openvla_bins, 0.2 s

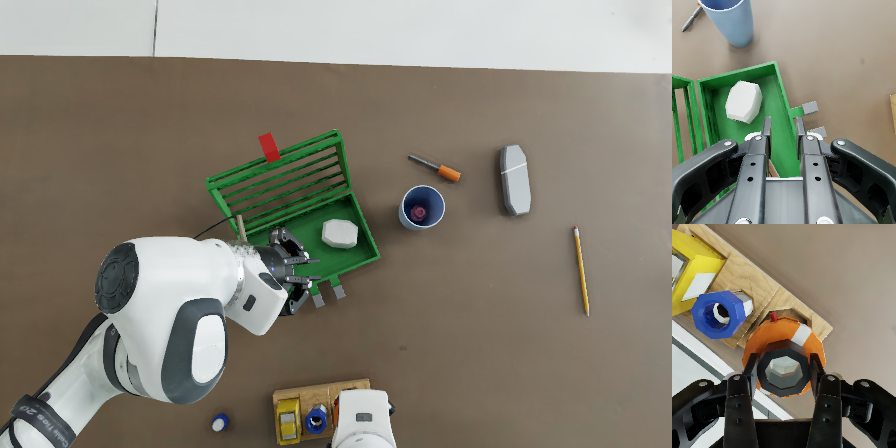R 33 333 740, -2 16 99, 71 -69 12, 46. L -41 77 721, 52 7 85, 12 98 -15, 24. Camera 875, 2 -15 -99

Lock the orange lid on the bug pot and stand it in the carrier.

128 128 129 128 128 128 16 128 128 128 128 128 128 71
